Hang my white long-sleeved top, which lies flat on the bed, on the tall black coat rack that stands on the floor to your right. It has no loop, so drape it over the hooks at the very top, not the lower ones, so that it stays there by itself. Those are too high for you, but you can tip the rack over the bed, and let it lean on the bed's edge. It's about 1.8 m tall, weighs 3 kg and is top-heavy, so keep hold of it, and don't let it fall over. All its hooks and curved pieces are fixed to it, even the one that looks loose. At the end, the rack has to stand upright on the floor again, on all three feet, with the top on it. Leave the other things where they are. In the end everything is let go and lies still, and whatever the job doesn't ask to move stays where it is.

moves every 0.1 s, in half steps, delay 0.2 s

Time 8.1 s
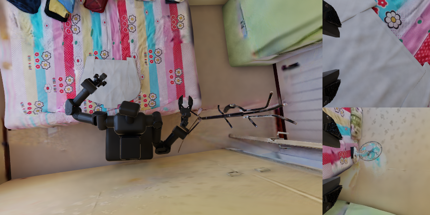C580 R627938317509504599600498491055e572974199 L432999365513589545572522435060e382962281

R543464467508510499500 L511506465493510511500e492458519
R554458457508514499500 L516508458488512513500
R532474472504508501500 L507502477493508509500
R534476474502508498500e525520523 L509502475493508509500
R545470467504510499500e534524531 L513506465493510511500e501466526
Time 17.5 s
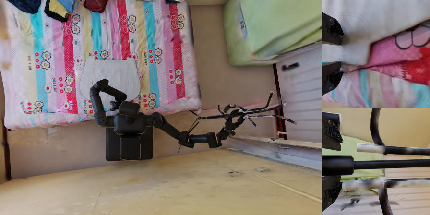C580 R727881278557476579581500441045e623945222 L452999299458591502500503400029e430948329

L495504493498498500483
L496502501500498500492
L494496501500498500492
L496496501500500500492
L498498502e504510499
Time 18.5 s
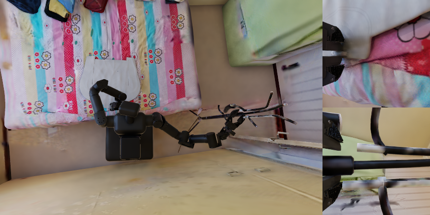C580 R727881278557476579581500441045e623945222 L451999296458591500501500400009e429949328

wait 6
R500494500
R500488500
R500476500
R500466502
R497452506 L500494502
R493440509502496496490 L499488504
R500430512505494493490 L499478510502502500492
R500500500500500500490 L500500500500500500492
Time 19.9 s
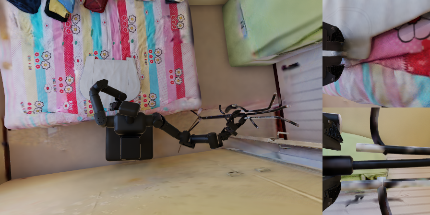C580 R731880277560480577579502439045e624941222 L451999296458591499501500400009e429948328

R500500500500500500490 L500500500
R483504504
R496502503 L500496500
R496502503e500504500
R498500504
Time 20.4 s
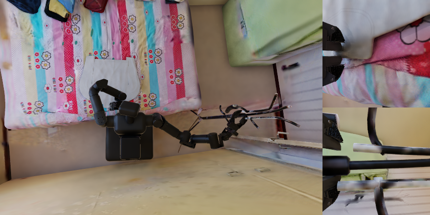C580 R731879276560480578579502439045e625939222 L451999297457590499501500400009e429947329

R498502504
R499502504
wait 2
R500498502
R500496502
R500494502
R498492500
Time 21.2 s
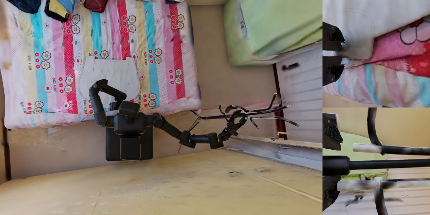C580 R730879277559480578580501440045e625939222 L451999297457590499501500400009e429947329

R498488500
R498484500
R496482501 Le508492503
R494478503 Le508492503
R494474503
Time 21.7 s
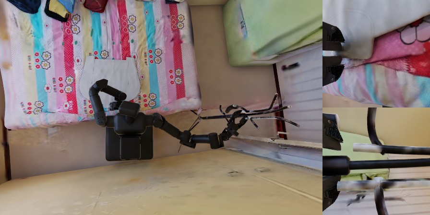C580 R731879276560482578579502439046e625938223 L451999297458591499501499400009e429947329

R494468503
R495464505503496494490
R497458508503494492490
R501452510503494492490
R505448509503496490490
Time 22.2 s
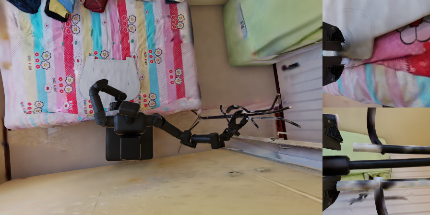C580 R733879276561484578579503439046e626935224 L451999297458591499501500400009e430946329

R509444511505496489490
R512440514505494489490
R516436518505494489490
R519436523506494487490
R516440536506494487490
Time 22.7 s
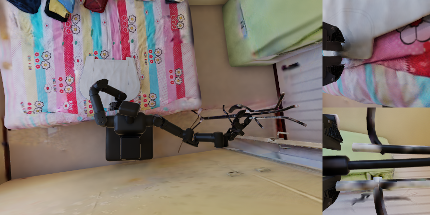C580 R740878277560487579580504440046e628926229 L451999297458591499501500400009e430946329

R512446548507494489490
R501450559507494489490 L500492502
R494452564507494489490 L499486506502502500492
R484450564508494487490 L499478510
R480448564508494487490 L498472514504502501492
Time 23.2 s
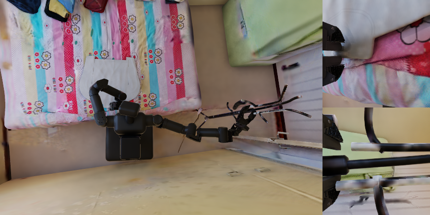C580 R748875288559487580580503441046e631915239 L451999297457591499501500400009e430945329

R473446567508494487490e503508506 L497464522504504499492
R471448571507494489490 L496460528504504499492
R467452566504494488490 L496460534504504499492
R470452559505496489490 L493462535506504499492
R469452554508494487490 L491464537506506499492e494454501
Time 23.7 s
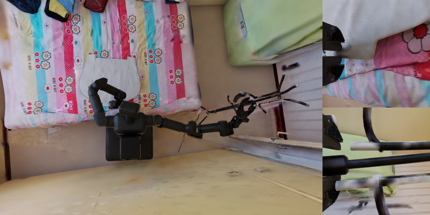C580 R747875304559486580581503441047e632917244 L450999301458591503498502400009e428938330

R465452552509494489490 L491466539504506501492e496456501
R464450546509494489490 L490466545506506501492
R463450540509494489490 L492470543506506499492
R466454532509494489490 L490470545506506499492
R466458528507494489490 L490470543504506499492
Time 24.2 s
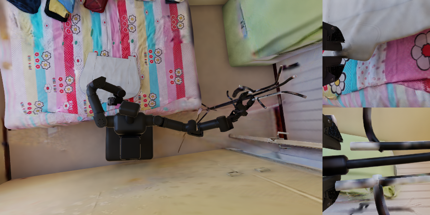C580 R745876315559487580580502441047e633920246 L447999310458590509493506400009e426928330

R471462519509494489490 L490470543504506499492e493458495
R474462511509496489490 L492472543504506499492e495454495
R477462507509496489490 L492468549508506499492
R477468507507496489490 L490472543506506499492
R479468507507494491490 L495482526
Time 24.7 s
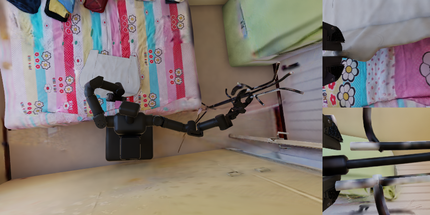C580 R743878320559486580581502441047e633923245 L445999321459590514488510401009e423920328

R481474506507496491490 L495486520e502470496
R483478506507496493490 L495486522502502500492e505464495
R485482506505496495490 L494484528506504501492
R485482508503496494490 L496492512
R485484508503496494490 L497494508e504474497
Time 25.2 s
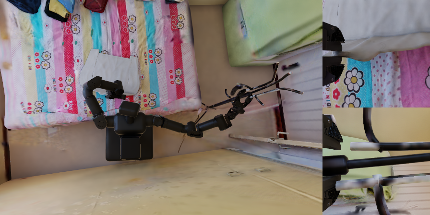C580 R742878319558483580581501441047e633925243 L443999327460590517485512402009e421915327

R487488506502496496490 L497492510502502500492e507466495
R489492507 L496488516
R489492507 L497492510
R489496509 L497494510500502500492
R489500509 L497492510e507464493
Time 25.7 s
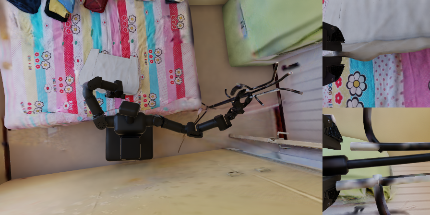C580 R742878319557482580581501442047e633926242 L443999330460590519484513402009e422910326

R489500509 L499496504e511464493
R491500509 L499494508
R491498511
R493498511
R493500509
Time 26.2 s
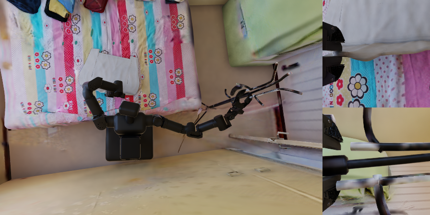C580 R741877319557480580581501442047e633926241 L442999331461590519483513402009e423906325

R491500509
R493498509
R495500505
hold
hold
hold
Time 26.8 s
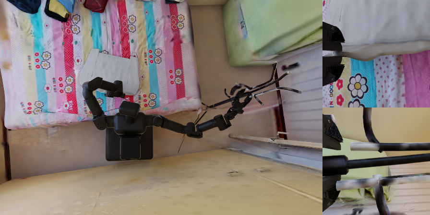C580 R740877320556480580582500443047e633927241 L442999331461590519483513402009e422906325

R493498507 L499494504502502500492
R486498512500500498490 L497490510
R475496521499500496490 L496480518504504499492
R468496526 L499474522506504497492e498454482
R459496533497500496490 L498468528506504497492e499440476
R452494540497500494490 L495460538508506497492
R447494548495500491490 L493460535508506497492
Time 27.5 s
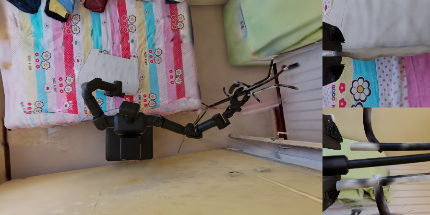C580 R736877325556480580582498442047e632928239 L442999334462590522481516403009e421902323

R443496551495500491490 L498462534508506497492e487458472
R459496535497500494490 L501474524506504499492e505454476
R461496533497500494490 L497474524506504499492
R461496535497504494490 L495474522504504499492
R454496541497502492490 L497472524506504499492e500460472
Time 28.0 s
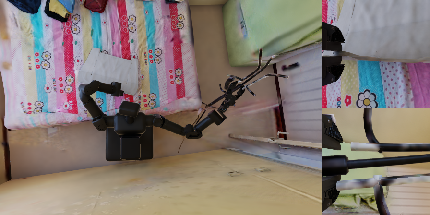C580 R723876336554480581582492443046e632931237 L441999342464589529477522405009e419892317

R447498548497500492490 L499472524506504499492e508452469
R447498548497502492490 L495470526506504499492
R450498546497502492490 L495470526506504499492
R449498548497502490490 L497472524506504497492
R447500550497502490490 L497474524506504497492e498468469
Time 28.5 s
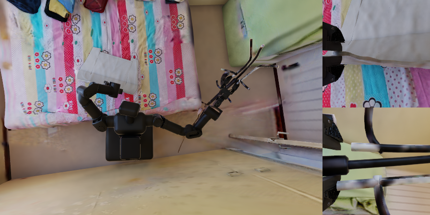C580 R712876348555479581580486442046e632932237 L439998347466588534474526407009e417884311

R447500548497502492490 L497474524506504497492e500468470
R450500546497502492490 L492470527506504499492
R450502546497504492490e505504523 L493472525506504499492
R450502544497504492490e505504523 L495474526506504499492
R448502542497502492490 L493476523504504497492
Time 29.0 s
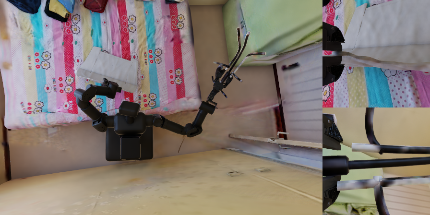C580 R698877361554478581579478442046e632931240 L438992353469587539471530409009e415879304

R451502540497502492490 L491474525506504497492
R455502539497504492490 L491474525506504497492
R453502538497504494490 L491476523504504499492
R451504538497502494490 L489476525504504499492
R451504538499502494490 L487476525506504497492
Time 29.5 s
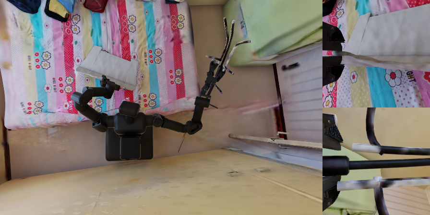C580 R683880373553478582577471443046e634930246 L436985359472585544468535412009e411876298

R453504536499502494490 L485476526506504497492
R453504536499502494490 L485478524506504497492
R453504534499504494490 L485478524506504497492
R455506535499504494490 L483476526504506497492
R455506537499502494490 L482476528504506497492e465512473
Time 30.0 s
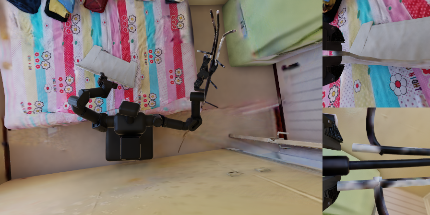C580 R669883385551479583576465445046e635928254 L433980365476584549465539415009e406875291

R459504533499504494490 L480476528506504497492e464518479
R460502531499504494490 L480478528506504497492
R459502533499504494490 L478476531506506497492
R475496521501504494490 L481480526506504497492
R475492521503504494490 L476480527506504497492e461526477
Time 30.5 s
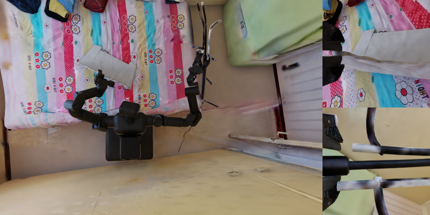C580 R654888396550481584574459447046e634925263 L429975371481582553461543419009e399877284

R475490523503506494490 L472476533506508497492e451536474
R464490530503504494490 L465474538509506495492
R458486531503504492490 L465474536509506495492
R459480521505506493490 L463476536507508495492e455544472
R458474511507506491490 L461476535507508495492e449558473
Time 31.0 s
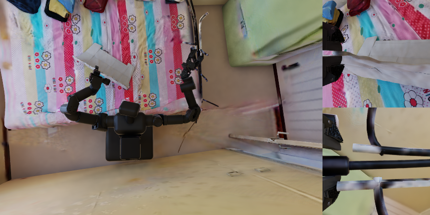C580 R642893406549483586573454449045e633923273 L423970379486580559457549424009e391882278

R450466494512504487490 L461478537509508493492
R442462480516504486490 L461478535509508495492
R439458470520504484490 L457480535509506495492e466556484
R440454466522504485490 L457480535507508495492e461568487
R444452465524506485490 L459482535507508495492
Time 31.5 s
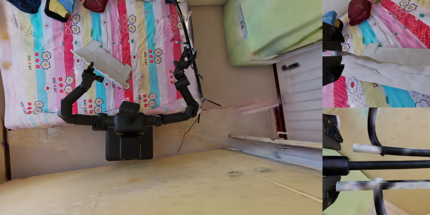C580 R629901409549483585568447450045e631923280 L413966387494577564453554430009e382892272

R448452467524508485490 L459478535509508495492
R455452470524506485490 L459478535509508495492e480552497
R463452471522506487490 L457482535507508495492e480558501
R472450470524508489490 L459482535507508495492
R473450472524508489490 L459482533507508495492
